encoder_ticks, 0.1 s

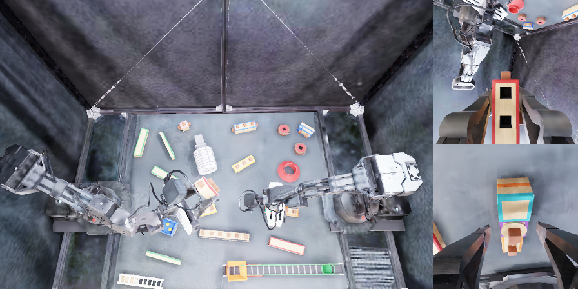R joints 1 8 33 1 63 8, -11 -198 29, -1 -25 -97, 99 -12 2, 54. L joints -25 -17 25 72 52 -97, -20 46 339, 44 -84 -32, 84 51 -18, 31. Camera -188 18 1056, 40 2 -92, 0 -100 -2
2062,2134,2425,2063,2763,2139,54,1762,1860,2332,2868,2641,942,31

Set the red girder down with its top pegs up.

2060,2106,2378,2062,2827,2139,56,1726,1862,2400,3003,2681,814,1
